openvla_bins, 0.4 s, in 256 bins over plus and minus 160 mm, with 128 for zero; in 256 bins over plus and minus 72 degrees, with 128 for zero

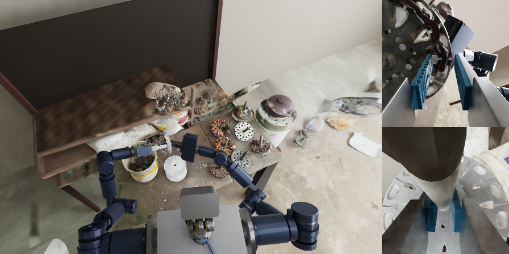R -122 91 1255, -96 -23 18, -11 87 48, 11. L -148 103 1169, 89 -14 43, 43 -1 -90, 22. Camera 1314, -2 -57 -82

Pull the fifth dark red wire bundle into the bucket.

128 128 128 128 128 128 0 130 127 130 128 128 128 0
